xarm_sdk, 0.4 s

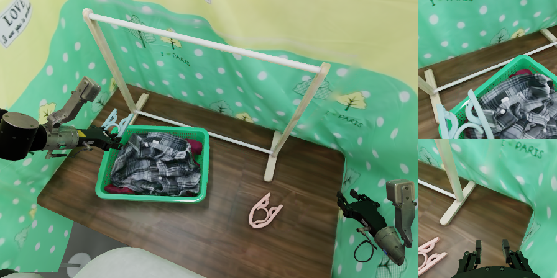R 409 -332 193, 74 34 -58, 42 -91 0, 32. L 370 347 229, 54 -28 -79, -43 -90 2, 12. Camera 126 -18 844, 46 14 -88, 30 -96 0
right.set_servo_cartesian([409.3, -331.7, 193.1, 179.5, -54.9, 25.1])
right.set_gripper_position(388)
left.set_servo_cartesian([370.4, 346.7, 228.7, 178.3, -37.8, -24.7])
left.set_gripper_position(142)

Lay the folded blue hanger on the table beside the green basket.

right.set_servo_cartesian([409.3, -331.4, 193.1, 179.5, -54.8, 25.1])
right.set_gripper_position(394)
left.set_servo_cartesian([363.1, 400.2, 226.6, 178.4, -37.2, -23.3])
left.set_gripper_position(0)
